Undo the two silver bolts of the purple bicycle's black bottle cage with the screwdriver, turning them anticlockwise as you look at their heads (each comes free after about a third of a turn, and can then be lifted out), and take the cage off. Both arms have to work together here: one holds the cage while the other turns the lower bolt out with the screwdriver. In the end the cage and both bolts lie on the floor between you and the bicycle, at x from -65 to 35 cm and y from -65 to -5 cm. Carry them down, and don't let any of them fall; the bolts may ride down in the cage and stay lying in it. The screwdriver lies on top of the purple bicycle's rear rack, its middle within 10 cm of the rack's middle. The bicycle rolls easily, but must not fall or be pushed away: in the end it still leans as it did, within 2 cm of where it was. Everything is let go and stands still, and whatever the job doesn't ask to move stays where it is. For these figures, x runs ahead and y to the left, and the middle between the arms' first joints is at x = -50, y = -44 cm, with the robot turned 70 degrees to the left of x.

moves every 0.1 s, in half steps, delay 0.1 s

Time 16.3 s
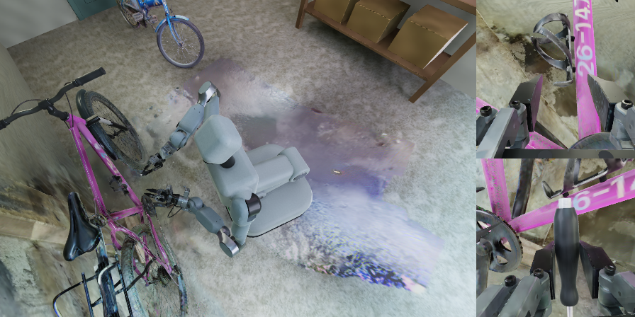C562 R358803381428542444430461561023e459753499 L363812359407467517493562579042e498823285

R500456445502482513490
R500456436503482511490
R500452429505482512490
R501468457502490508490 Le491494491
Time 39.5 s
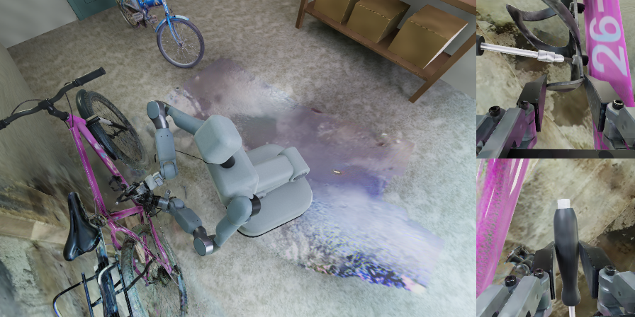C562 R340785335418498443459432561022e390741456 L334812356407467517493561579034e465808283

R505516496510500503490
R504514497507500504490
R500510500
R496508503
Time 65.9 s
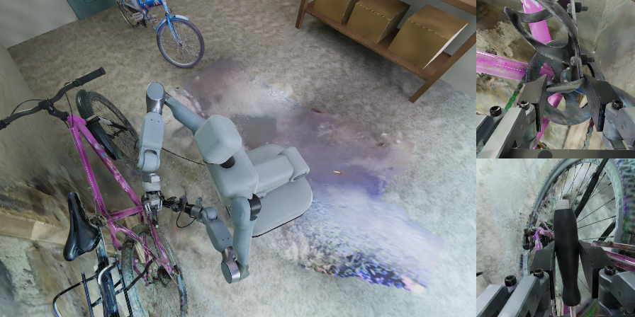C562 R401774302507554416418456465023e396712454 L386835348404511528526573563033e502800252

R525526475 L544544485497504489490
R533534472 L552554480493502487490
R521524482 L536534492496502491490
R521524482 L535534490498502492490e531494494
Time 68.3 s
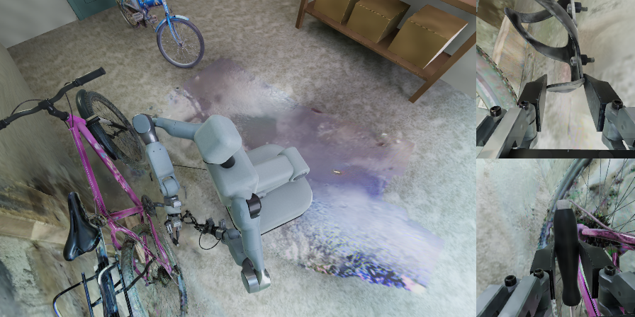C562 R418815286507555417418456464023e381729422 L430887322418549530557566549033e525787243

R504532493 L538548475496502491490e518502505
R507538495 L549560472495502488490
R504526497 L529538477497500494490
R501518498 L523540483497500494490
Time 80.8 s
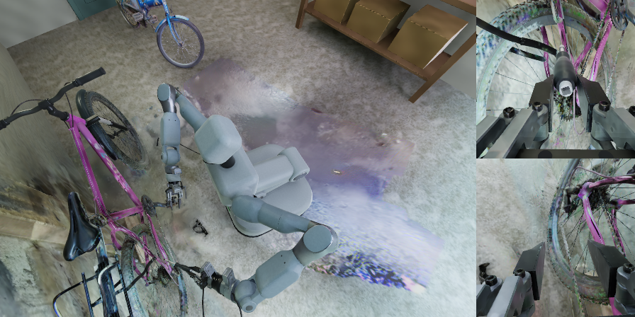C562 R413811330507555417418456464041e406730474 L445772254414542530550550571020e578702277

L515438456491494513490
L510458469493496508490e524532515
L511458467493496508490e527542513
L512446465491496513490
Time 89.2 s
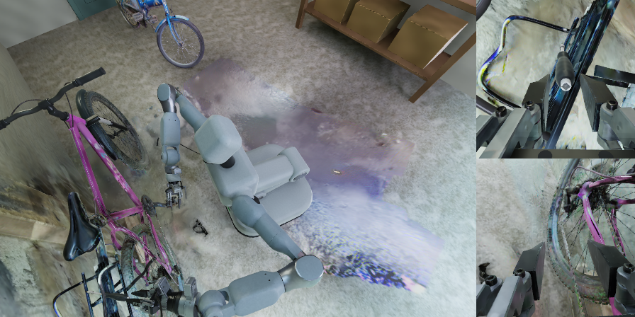C562 R413812330506555417418456464041e406730474 L407726232402516510519578560028e567724252

L551488494
L546490495
L549488497
L547486494
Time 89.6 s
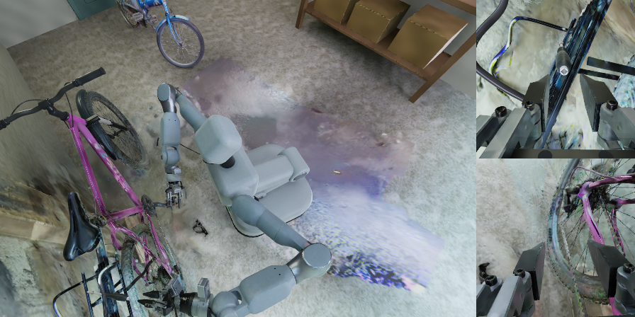C562 R413812330506555417418456464041e406730474 L418723232402516510519578560028e574719261

L539488496
L531490497
L517494498
L513494498
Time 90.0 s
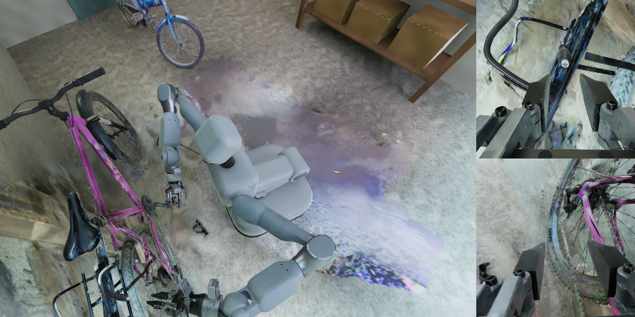C562 R413812330506555417418456464041e406730474 L425722231402516510519578560028e579718267

L514494499
L517492498
L515494497
L515492497
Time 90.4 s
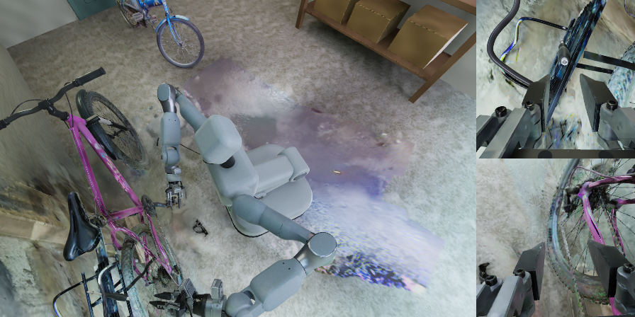C562 R413812330506555417418456464041e406730474 L428721231402516510519578560028e580717269

L515492497e506490515
L512494495e505490512
L505498496
hold
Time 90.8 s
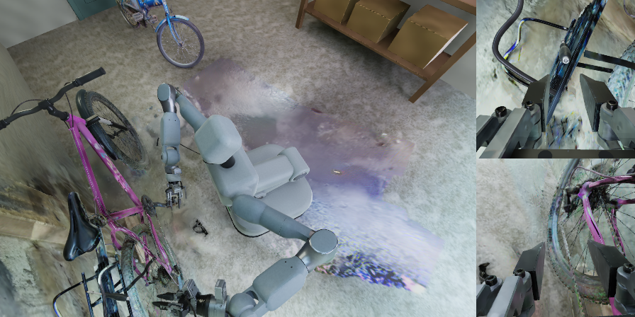C562 R413812330506555417418456464041e406730474 L430720230402516510519578560028e581716271

hold
hold
hold
hold
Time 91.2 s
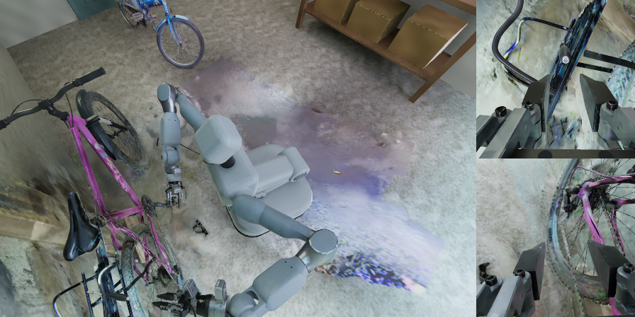C562 R413812330506555417418456464041e406730474 L430720230402516510519578560028e581716271

hold
hold
hold
hold
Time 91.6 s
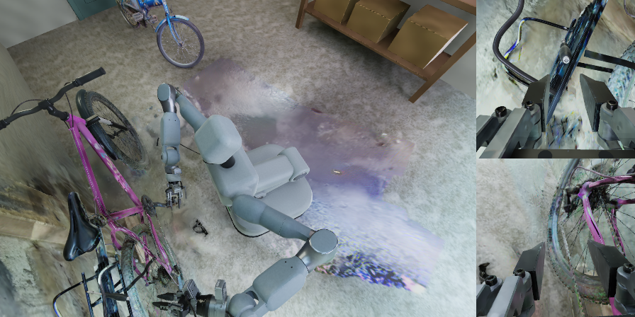C562 R413812330506555417418456464041e406730474 L430720230402516510519578560028e581716271

hold
hold
hold
hold
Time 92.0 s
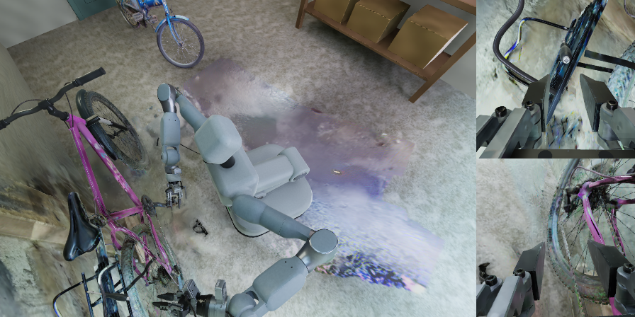C562 R413812330506555417418456464041e406730474 L430720230402516510518578560028e581716271

done
